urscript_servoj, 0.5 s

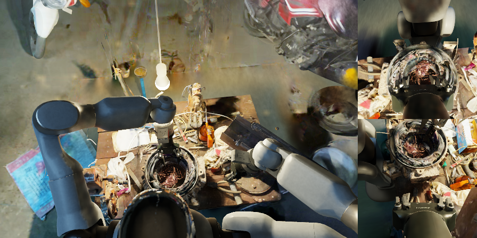R joints -60 -36 15 137 59 -22 -44, 254 -243 230, 9 31 -95, 99 -15 4, 65. L joints 130 72 -85 -98 -41 -30 66, 293 -21 212, -43 -12 -89, -3 99 -12, 59. Camera -2 -31 1217, 46 -2 -89, -2 -100 2
servoj([-1.0487, -0.6221, 0.2546, 2.3881, 1.0318, -0.3887, -0.7602]) # right
rq_move(92) # right
servoj([2.2754, 1.2636, -1.4906, -1.7054, -0.7094, -0.5229, 1.1565]) # left
rq_move(107) # left

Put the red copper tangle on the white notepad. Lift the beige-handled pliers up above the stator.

servoj([-1.0840, -0.5842, -0.1408, 2.4253, 0.7183, -0.2172, -0.4678]) # right
rq_move(95) # right
servoj([2.3466, 1.3455, -1.6071, -1.6965, -0.5538, -0.6727, 1.2337]) # left
rq_move(109) # left
